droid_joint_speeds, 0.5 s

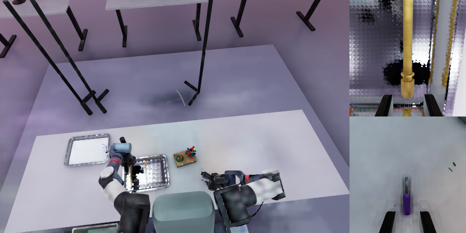R joints -33 -77 73 -117 -21 24 -66, 196 -221 31, 22 37 -90, 86 -51 0, 27. L joints -60 51 -46 -48 72 75 -101, 375 361 36, -17 -1 -99, -7 100 0, 35. Camera -94 23 1422, 53 -3 -85, -9 -100 -2

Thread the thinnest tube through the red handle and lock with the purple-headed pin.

[0.01, 0.09, 0.00, 0.10, 0.03, -0.02, 0.00, 1.00, -0.02, -0.09, -0.01, 0.18, -0.01, -0.06, 0.09, 1.00]
